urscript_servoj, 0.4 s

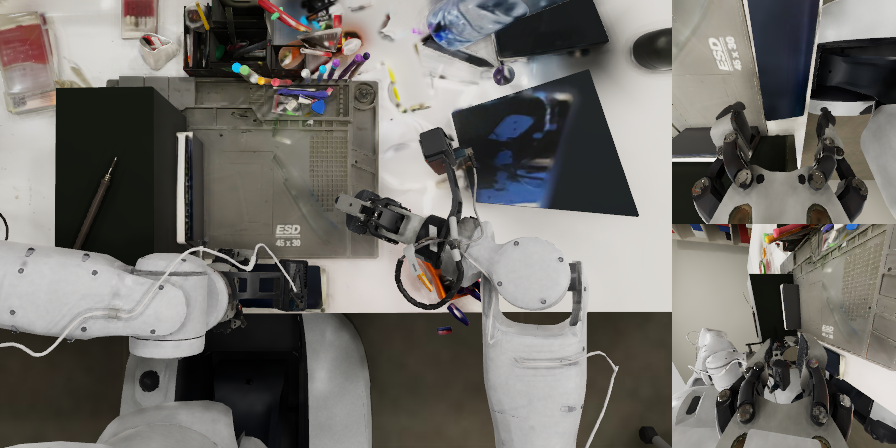R joints -100 -50 103 -107 15 10 69, 344 -224 174, 36 83 -43, -11 -42 -90, 34. L joints 17 -83 15 -99 28 7 -68, 225 -64 59, 0 -14 -99, -100 1 0, 89. Camera 288 -202 861, 4 -1 -100, 1 -100 1
servoj([-1.7480, -0.8813, 1.7945, -1.8712, 0.2577, 0.1687, 1.2065]) # right
rq_move(182) # right
servoj([0.2961, -1.4430, 0.2653, -1.7347, 0.4911, 0.1186, -1.1824]) # left
rq_move(66) # left

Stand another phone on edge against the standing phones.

servoj([-1.7595, -0.8592, 1.8007, -1.8725, 0.2717, 0.1653, 1.1984]) # right
rq_move(180) # right
servoj([0.3001, -1.4502, 0.2766, -1.7174, 0.4914, 0.1126, -1.1743]) # left
rq_move(65) # left
